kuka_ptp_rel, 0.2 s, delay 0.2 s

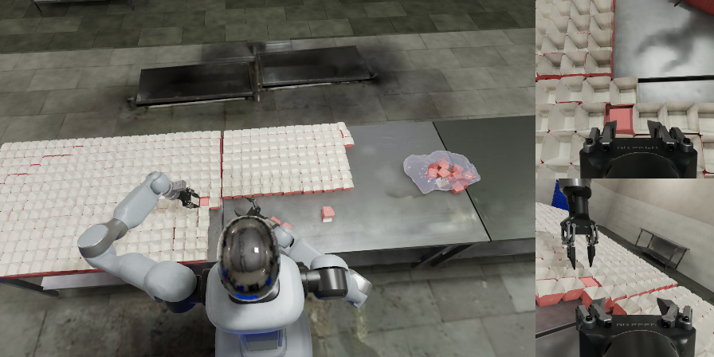R joints -65 62 -16 109 -2 -16 1, 463 69 147, 74 62 -24, 67 -65 36, 78. L joints 0 -26 57 -81 -21 9 57, 513 279 92, 13 -42 -90, -99 -2 -14, 48. Camera -186 -28 1428, 52 -4 -85, -7 -100 0

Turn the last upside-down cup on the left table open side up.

R: GRIP(80.2)
L: PTP_REL {A1 0.00, A2 -0.93, A3 0.00, A4 1.52, A5 0.02, A6 -0.55, A7 0.17}
L: GRIP(48.6)
